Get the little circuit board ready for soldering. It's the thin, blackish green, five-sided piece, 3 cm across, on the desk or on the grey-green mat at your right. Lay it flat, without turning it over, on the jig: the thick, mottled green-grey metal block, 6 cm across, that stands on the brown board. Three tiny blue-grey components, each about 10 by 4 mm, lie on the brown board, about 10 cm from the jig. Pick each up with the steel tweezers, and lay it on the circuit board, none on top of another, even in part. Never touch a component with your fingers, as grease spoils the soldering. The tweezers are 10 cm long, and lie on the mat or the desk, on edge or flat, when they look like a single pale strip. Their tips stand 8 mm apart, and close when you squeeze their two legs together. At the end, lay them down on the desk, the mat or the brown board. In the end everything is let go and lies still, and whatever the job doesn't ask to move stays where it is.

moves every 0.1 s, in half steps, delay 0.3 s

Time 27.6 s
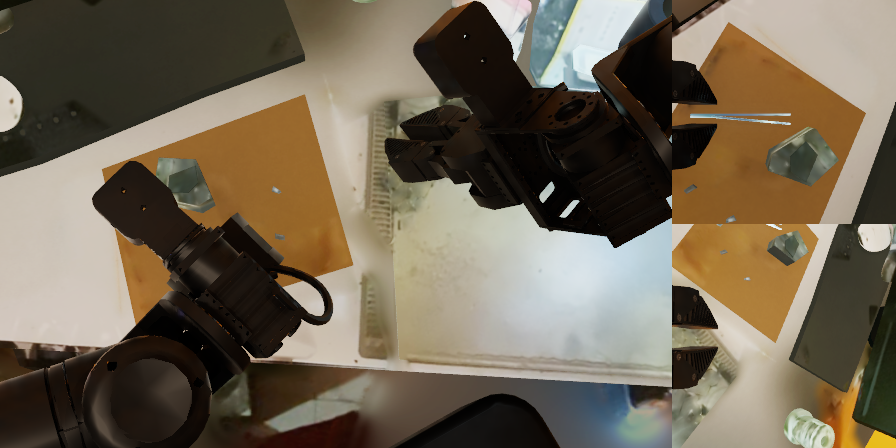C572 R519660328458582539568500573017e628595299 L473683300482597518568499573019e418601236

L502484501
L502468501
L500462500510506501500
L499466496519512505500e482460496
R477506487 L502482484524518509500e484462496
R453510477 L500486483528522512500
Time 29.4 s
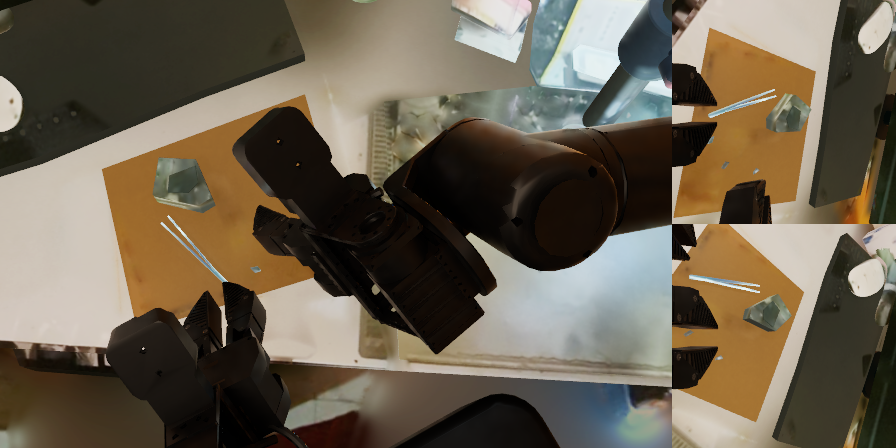C572 R487666313458581542571500571017e595620302 L475673292484573567590483540015e412597228

R446530474499502502500 L497506486517512506500e491522461
R460542481 L498506489514512507500e491522461
R475546480 L499508491512508507500
R480538484 L499502497511506504500
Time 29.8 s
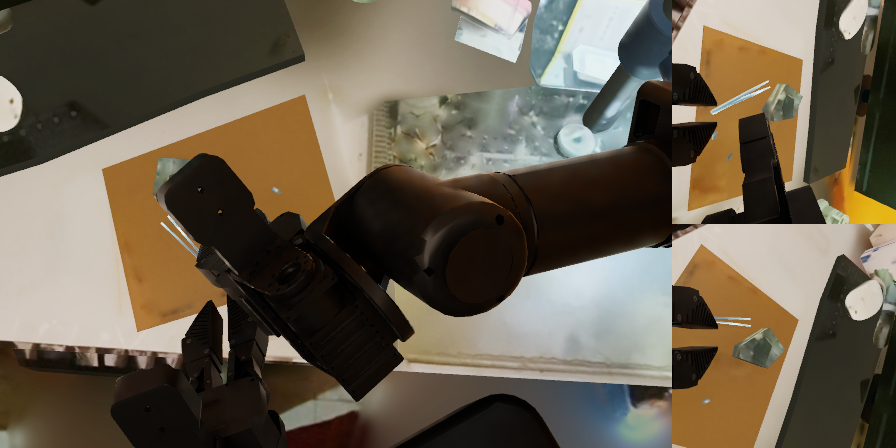C572 R475669307458580543571500570017e582625300 L476672290488562577594483529015e411601224

R486524491 L497504497506504502500
R496512494 L502508494513508505494e497520471
R499504497 L507512492521514507494e502532465
R501504498 L502522488514510507492
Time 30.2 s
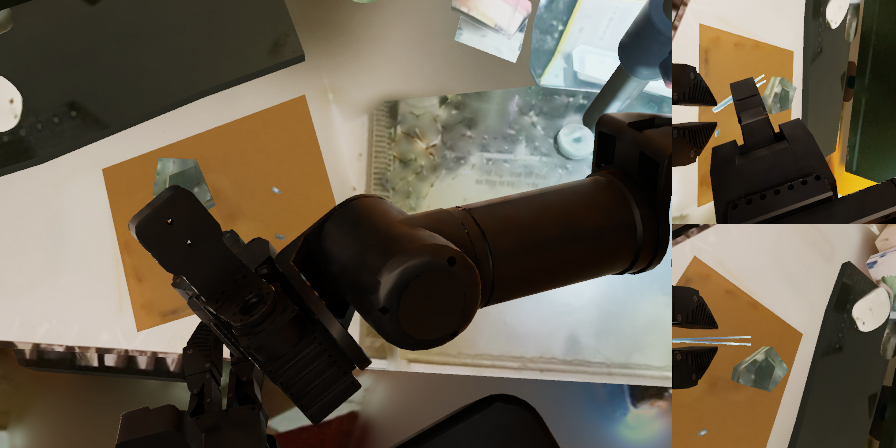C572 R469676304458580543572500570017e577628296 L477673288491555583596484521015e410604218

R501504498 L499516496512508507494
R500504500 L505512498513508505495
L505512498511508504500
L505514498511508504500e505520481
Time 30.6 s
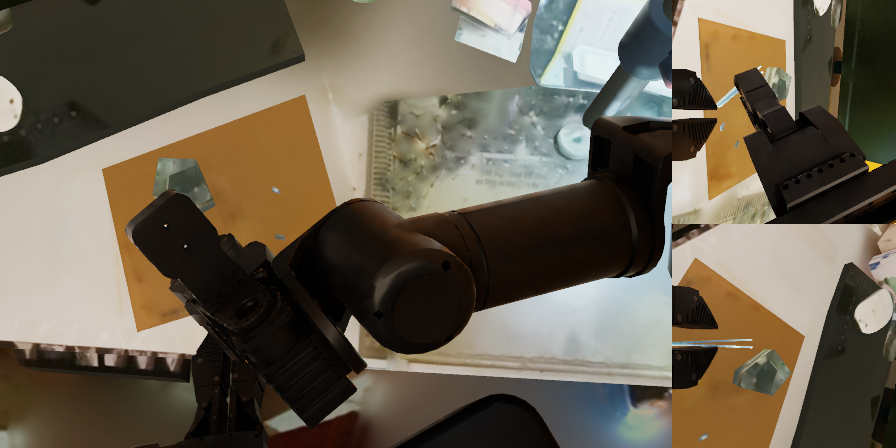C572 R469677303458580543572500570017e576629296 L478675287496545589598486511006e410609214

L504510499511508504500e506520479
L498508499505502504500
L497502501
L497498501
